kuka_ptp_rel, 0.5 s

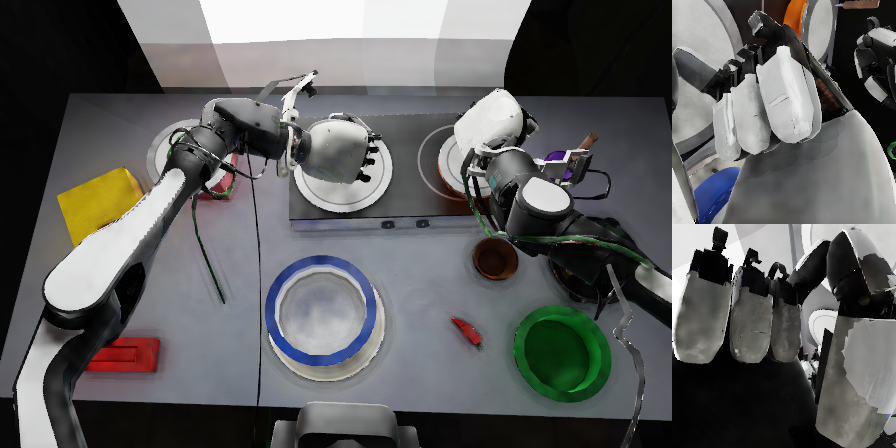R joints -16 -60 59 -73 -34 -18, 521 -232 174, 5 2 -100, -96 -28 -5, 0, tips 44 84 62, 45 58 67, 26 75 5, 39 74 -10, 51 73 -28. L joints 16 -96 122 -74 66 -149, 577 23 112, 35 -4 -94, -23 -97 -5, 0, tips 21 -84 72, 19 -57 73, 18 -73 13, 35 -73 3, 51 -72 -7. Camera 150 -8 870, 36 4 -93, 2 -100 -4

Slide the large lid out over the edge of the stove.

R: PTP_REL {A1 -0.37, A2 0.09, A3 0.04, A4 -1.78, A5 -0.12, A6 2.23}
L: PTP_REL {A1 0.83, A2 -0.92, A3 1.60, A4 -0.76, A5 0.71, A6 0.98}
